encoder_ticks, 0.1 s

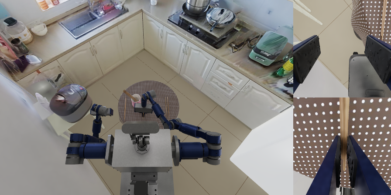R joints -54 123 83 -46 -17 90 31, 407 24 53, -5 7 -100, -6 -100 -7, 7. L joints -99 -97 119 -134 12 131 -21, 373 332 151, 26 0 -97, 1 -100 0, 60. Camera -181 -37 1381, 50 2 -86, 0 -100 -2
1432,3448,2987,1524,1860,3074,2397,7,924,949,3400,524,2183,3539,1808,60

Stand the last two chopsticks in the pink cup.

1437,3433,3045,1451,1907,3149,2405,0,929,948,3403,524,2183,3535,1808,60
